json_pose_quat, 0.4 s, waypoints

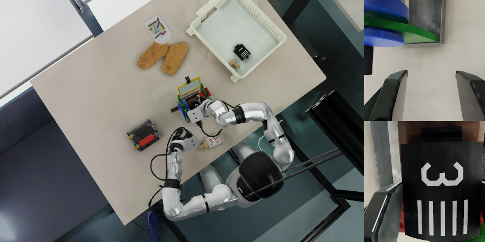R 353 0 127, 39 13 -91, 92 -7 38, 50. L 298 117 94, 43 -55 -71, -83 5 -55, 35. Camera 188 191 1474, 11 -7 -99, -55 -84 0
{"right": {"position": [0.353, 0.000, 0.127], "rotation": [0.090, 0.708, 0.675, 0.189], "gripper": 0.050}, "left": {"position": [0.298, 0.117, 0.094], "rotation": [0.003, 0.575, -0.725, 0.380], "gripper": 0.035}}

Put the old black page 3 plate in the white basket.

{"right": {"position": [0.353, -0.005, 0.132], "rotation": [0.092, 0.714, 0.667, 0.192], "gripper": 0.039}, "left": {"position": [0.229, 0.079, 0.071], "rotation": [0.154, 0.629, -0.724, 0.238], "gripper": 0.062}}
